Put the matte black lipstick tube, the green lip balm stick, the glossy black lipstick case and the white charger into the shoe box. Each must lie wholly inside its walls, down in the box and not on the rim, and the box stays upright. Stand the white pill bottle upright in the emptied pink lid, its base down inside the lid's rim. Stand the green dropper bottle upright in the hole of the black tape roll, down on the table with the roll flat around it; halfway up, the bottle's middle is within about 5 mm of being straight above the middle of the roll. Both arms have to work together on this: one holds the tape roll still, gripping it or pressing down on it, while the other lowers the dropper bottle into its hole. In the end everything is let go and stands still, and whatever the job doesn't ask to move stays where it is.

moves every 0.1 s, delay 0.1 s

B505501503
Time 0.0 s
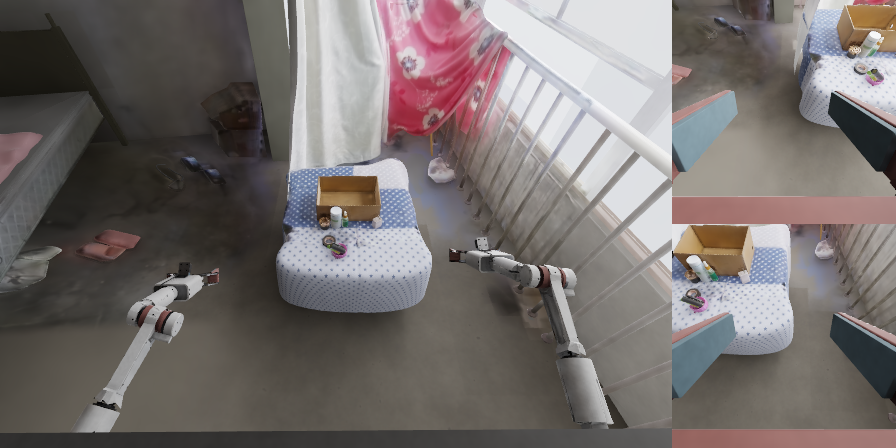C548 R597697398499570572600500502078e605652253 L400703385501567574600498500078e394653238 E500548

L499496503 B510502502
L499496503 B514502501
L500497502 B518503500
L499497501 B519504500
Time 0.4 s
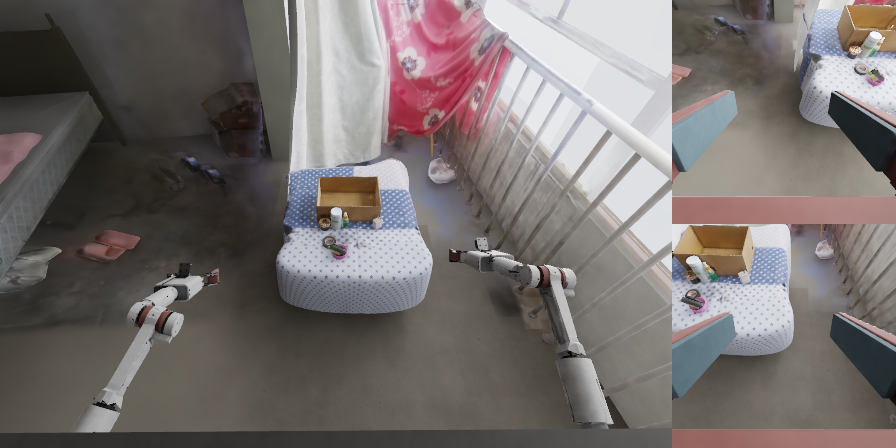C548 R598697399498570571600500504078e608652254 L402703383500567574600498501078e397654236 E500548

L499497501 B519504500
L500498501 B520504500
B520504500
B520504500
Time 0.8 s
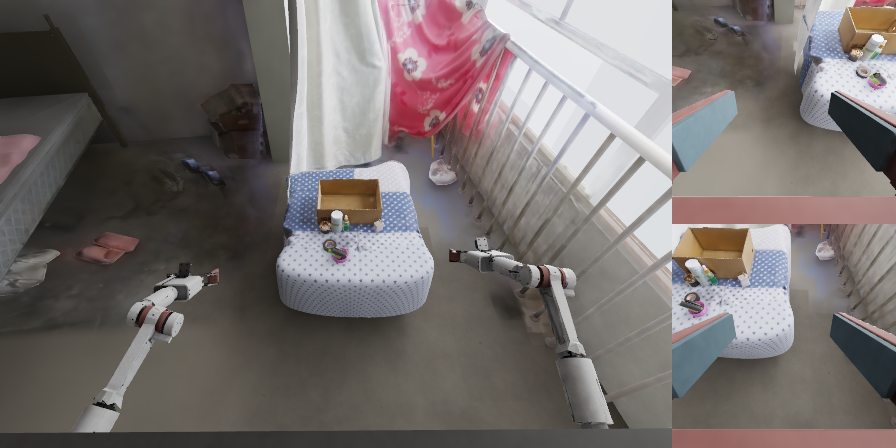C548 R600698399498570571600500503078e609653254 L403704384500567574600498501078e398655236 E500548

B520504500
B519505500
B519505500
B519505500
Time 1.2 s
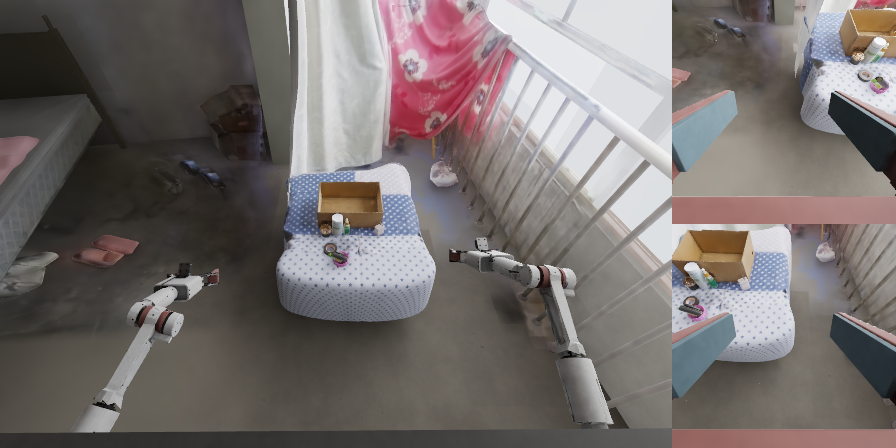C549 R598700398497570571600500505078e609655253 L402706381499567574600498502078e399657233 E500548

B519504500
B519504500
B520504501
B520504500
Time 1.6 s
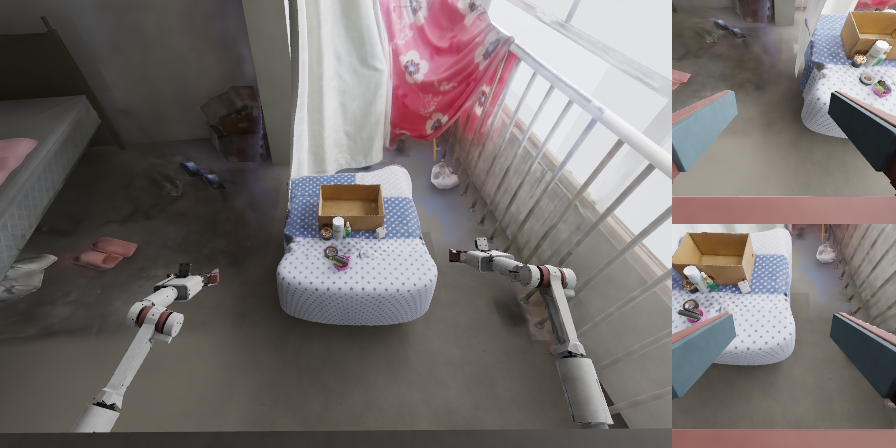C549 R595696397498570571600500503078e604651252 L398702383500567574600498501078e393653235 E500548

B520504500
B520504500
B519504500
B519504500
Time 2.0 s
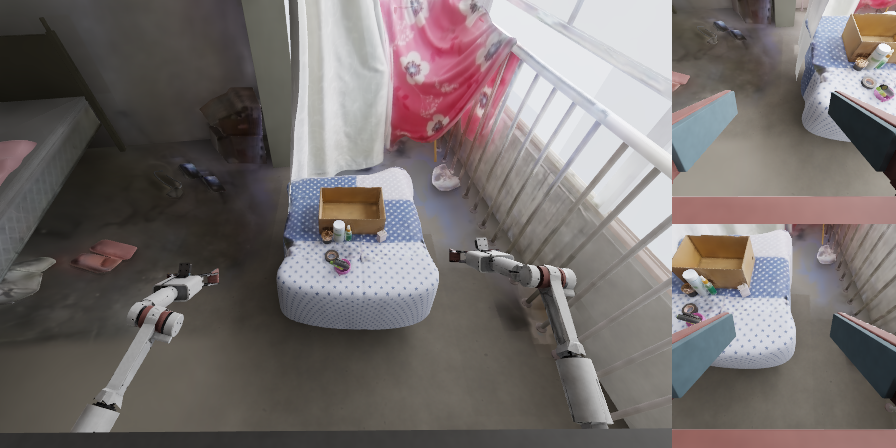C549 R597698399498570571600500504078e607652254 L401703384500567574600498501078e396654236 E500548

B519504500
B519504500
B519504500
B520505500
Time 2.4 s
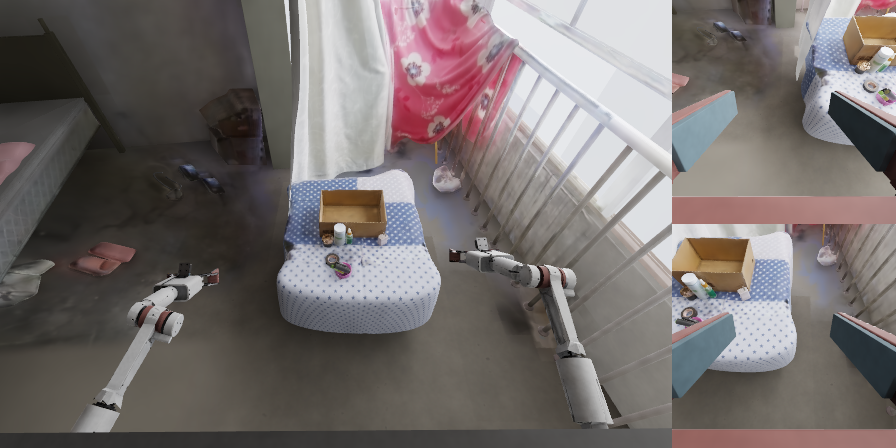C549 R596700397498570571600500503078e604654253 L399706384501567574600498500078e393656237 E500548

B520505500
B520505500
B520504500
B519504500
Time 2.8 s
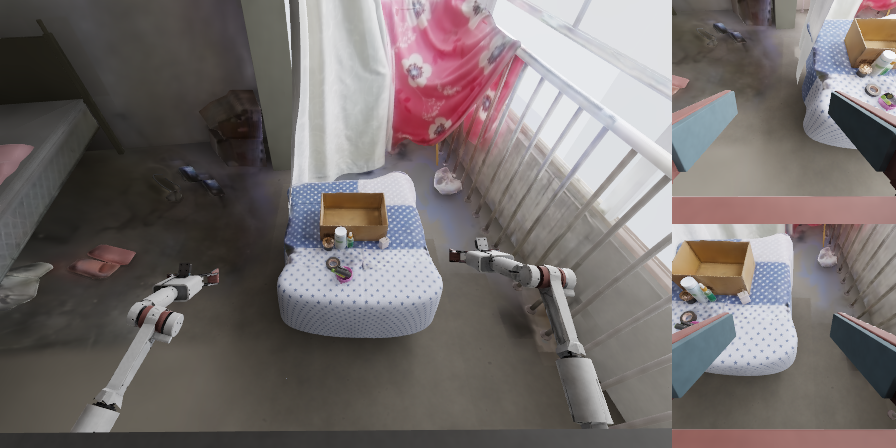C549 R597701395497570571600500504078e607656250 L401707379500567574600498502078e397658231 E500548

B519504500
B519504500
B519504500
B520504500
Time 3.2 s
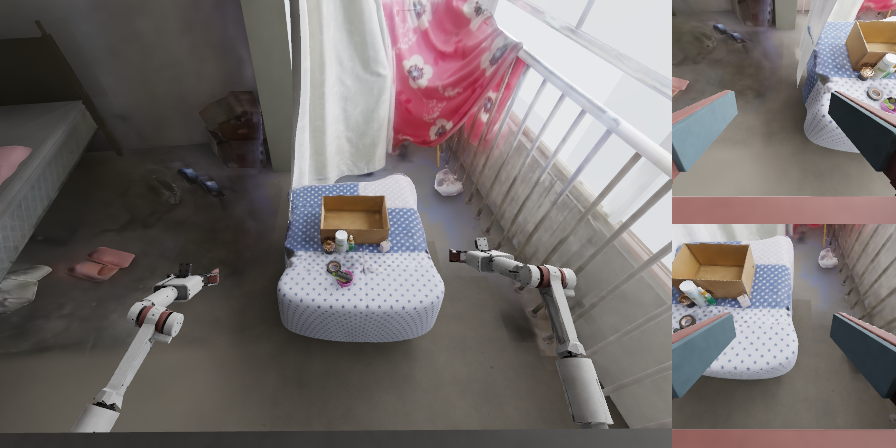C549 R594701395498570571600500503078e602655251 L397706381500567574600498501078e392657234 E500548

B520504500
B520504500
B519504500
B519504500
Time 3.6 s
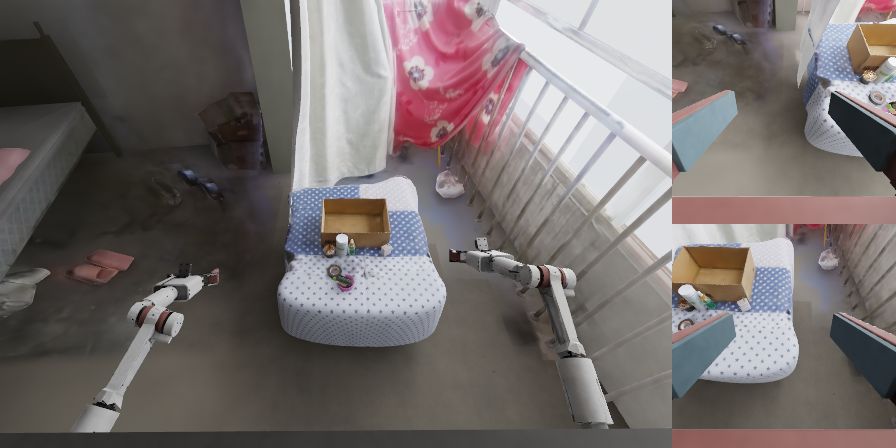C549 R599700397498570571600500503078e607655252 L402706384501567574600498501078e396657236 E500548

B519504500
B519504501
B520505500
B520505500
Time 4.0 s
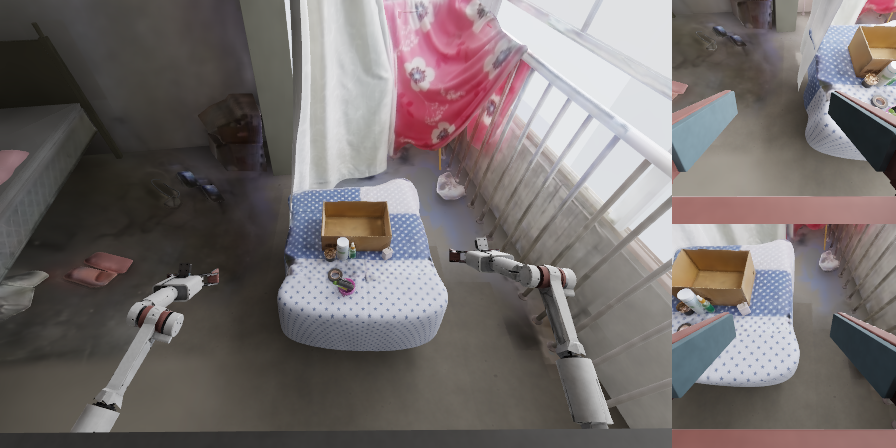C549 R594700397498570571600500504078e603655252 L398706382500567574600498501078e393656234 E500548

B520505500
B520504500
B519504500
B519504500
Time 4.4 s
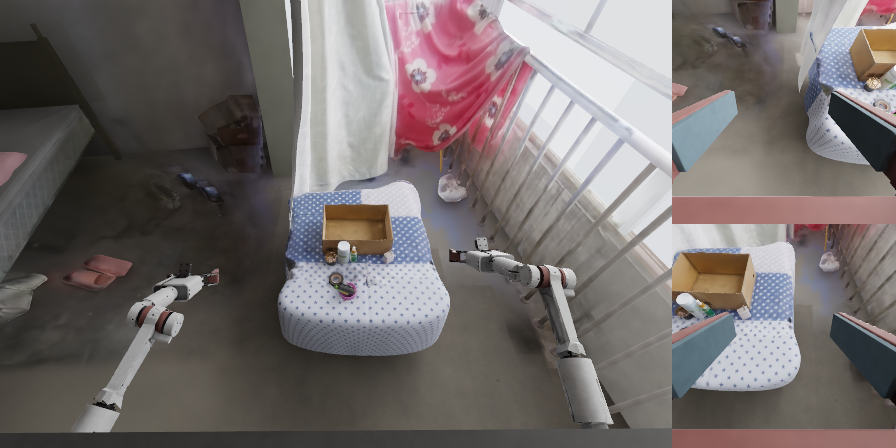C549 R590700396498570571600500503078e598654251 L394705383501567574600498500078e388656235 E500548

B519504500
B519504500
B520504500
B520504500
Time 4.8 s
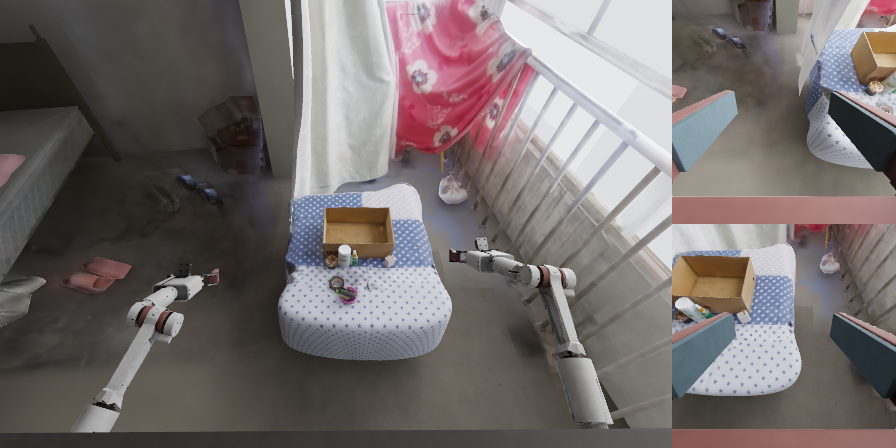C549 R596701396497570571600500504078e607655251 L400706380500567574600498502078e396657232 E500548

B520504500
B519504500
B519504500
B519504500
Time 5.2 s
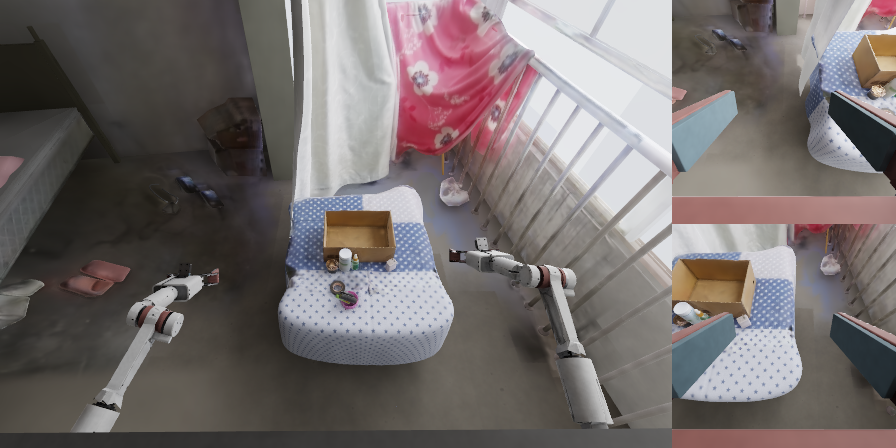C548 R594696398499570572600500502078e602650253 L398701386501567574600498500078e391652238 E500548

B519505500
B520505500
B520505500
B520504500
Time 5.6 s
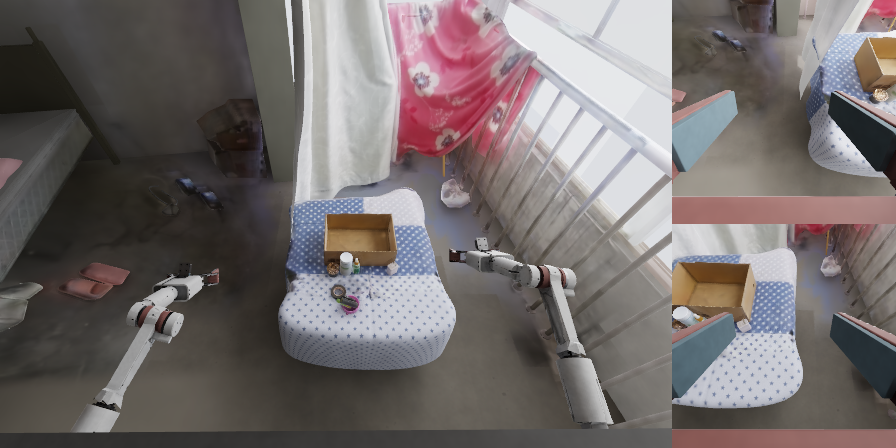C549 R596699396498570571600500503078e605653251 L399704382500567574600498501078e394655234 E500548

B520504500
B519504500
B519504500
B519504500
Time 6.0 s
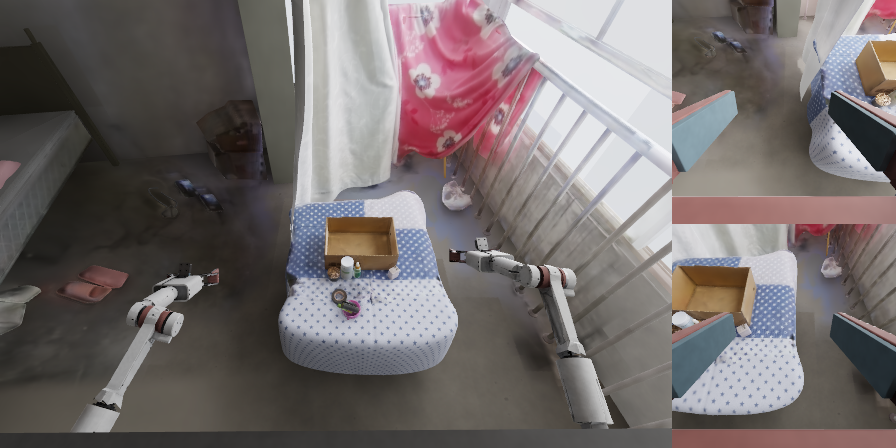C549 R598700396498570571600500503078e606655252 L401706383500567574600498501078e396657235 E500548

B519504500
B519504500
B520504500
B520504500
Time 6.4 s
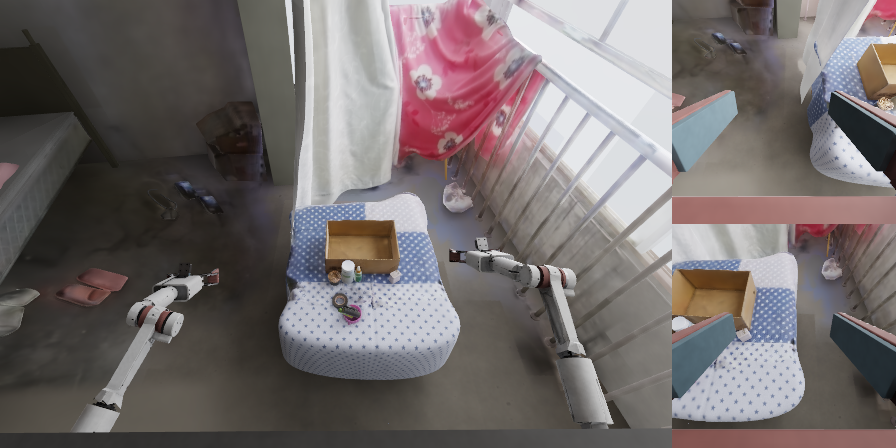C549 R595699398498570571600500503078e604654253 L399705383500567574600498501078e394656235 E500548

B520504500
B520504500
B519505500
B519505500
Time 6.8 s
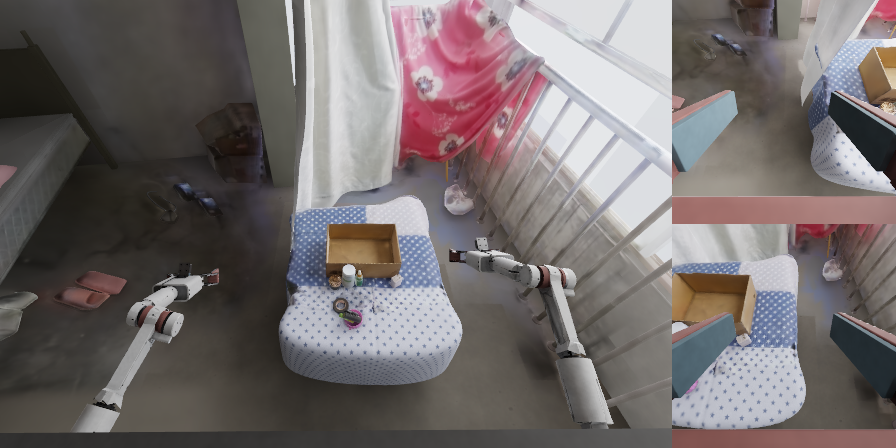C549 R597695400497570571600500504078e607650255 L400701384500567574600498502078e397651236 E500548

B519505500
B519504500
B520504500
B520504500
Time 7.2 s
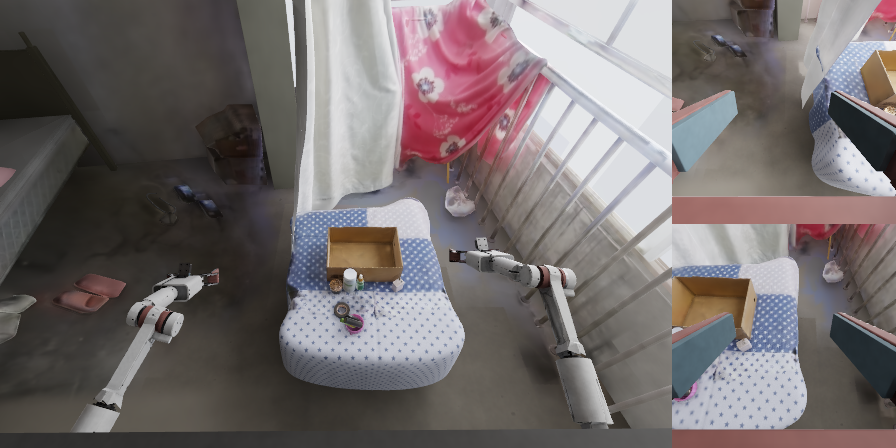C550 R598701393498570571600500503078e607655249 L401707379500567574600498501078e396657231 E500548

B520504500
B519504501
B519504500
B519504500
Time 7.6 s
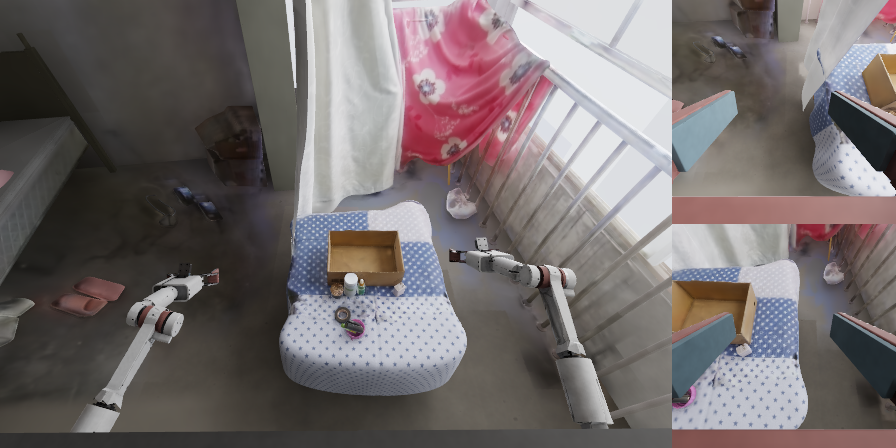C549 R597698399498570571600500503078e606653254 L400704385500567574600498501078e395655237 E500548

B519504500
B520504500
B520504500
B520504500
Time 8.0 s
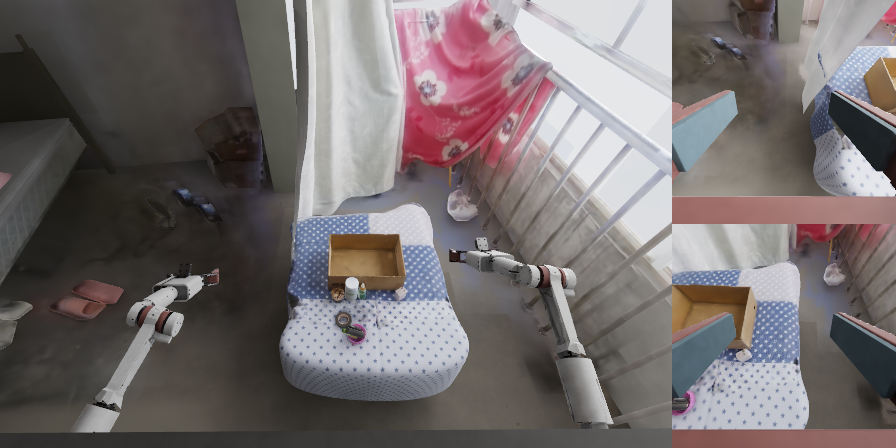C549 R593698397497570571600500504078e603653252 L396704381500567574600498502078e392655233 E500548

B520505500
B519505500
B519505500
B519504500
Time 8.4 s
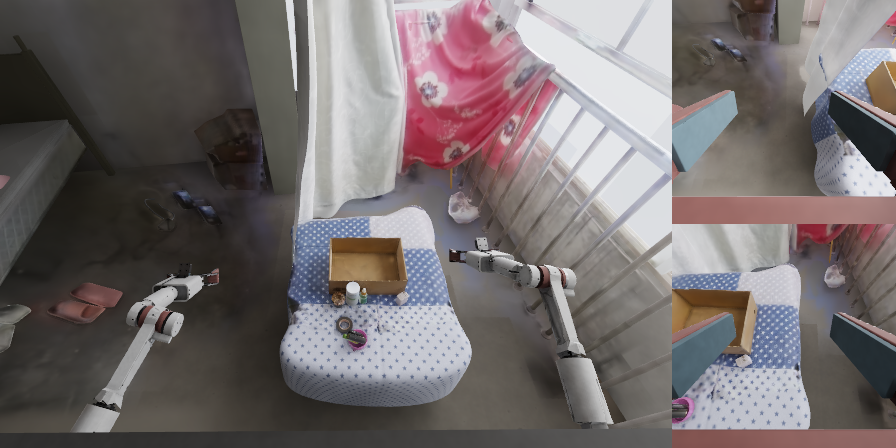C549 R597698396499570572600500502078e604652251 L400703385502567574600498499078e393654237 E500548

B519504500
B519504500
B520504500
B520504500
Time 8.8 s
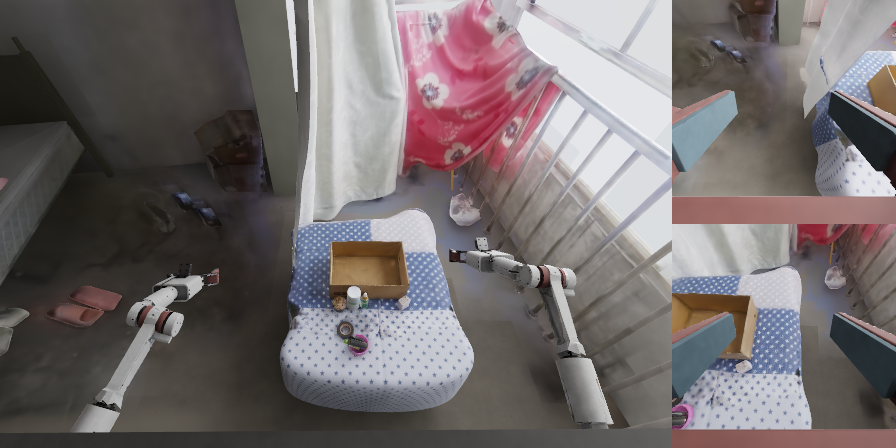C549 R598700398498570571600500504078e608654253 L402705383500567574600498501078e397656235 E500548

B520504500
B520504500
B519504500
B519504500
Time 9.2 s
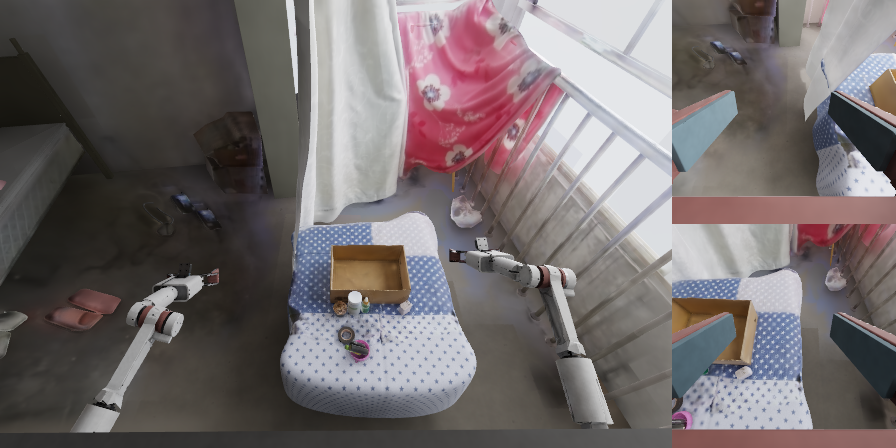C549 R595701395498570571600500503078e604656250 L399707381501567574600498501078e393657233 E500548

B519504500
B519504500
B520505500
B520505500
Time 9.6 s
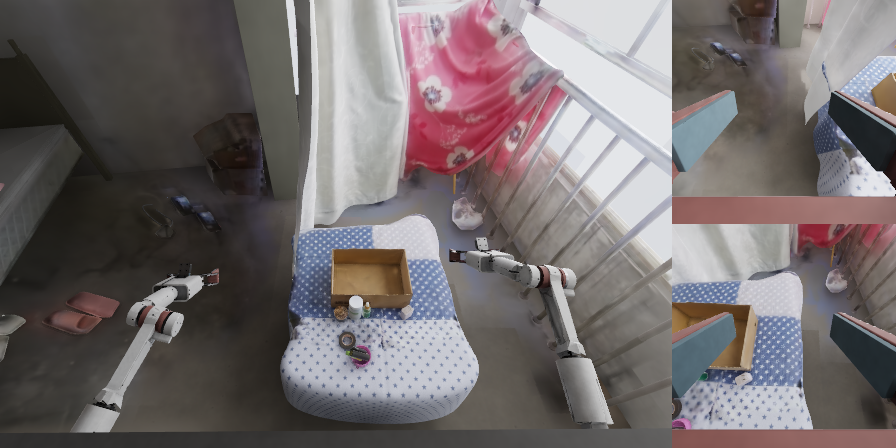C548 R595700394498570571600500503078e604654250 L399705380500567574600498501078e394656232 E500548

B515504500
B510503500
B505502500
hold
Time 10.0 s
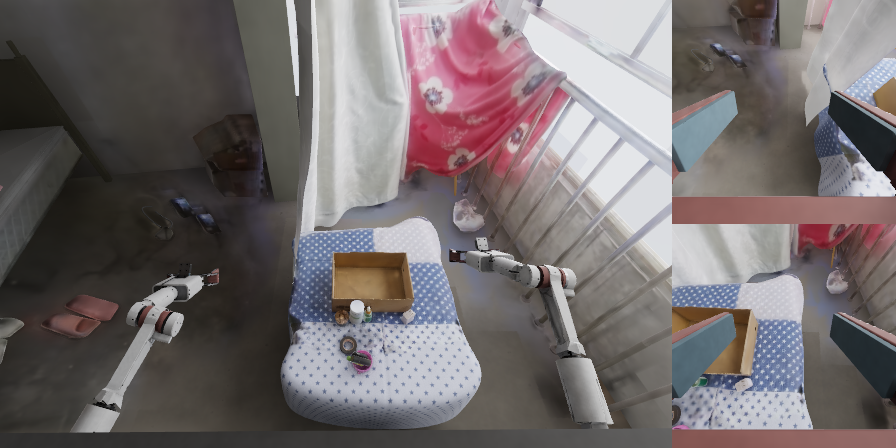C548 R596696397498570571600500503078e604651252 L400702384501567574600498501078e394653236 E500548

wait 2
L501502500e500500501
L505506501499502501500e500500504
L510510502497505501500e501500507
L515515502495507501500e501500511
L520520502495509502500e501499514
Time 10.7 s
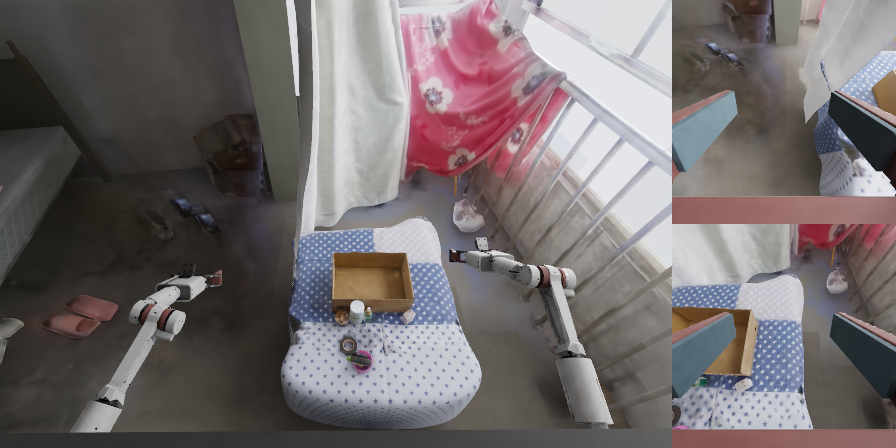C548 R596696397498570571600500503078e604651252 L402705384503569572600500496078e394653238 E500548

L525523502494512503500e501499516
L529526502493514503500e502499520
L532526502493515502500e502498522
L535527500493517502500e502497523
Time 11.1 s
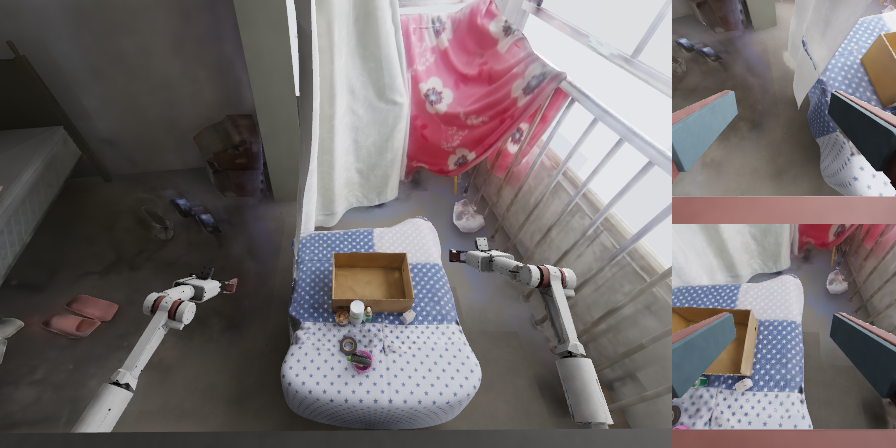C548 R596696397498570571600500503078e604651252 L413716385513576564597503477078e394652246 E500548

L537527498493519502500e502496525
L538526496493520502500e502495527
L539523495494521501500e502494528
L540520494495522501500e503493529
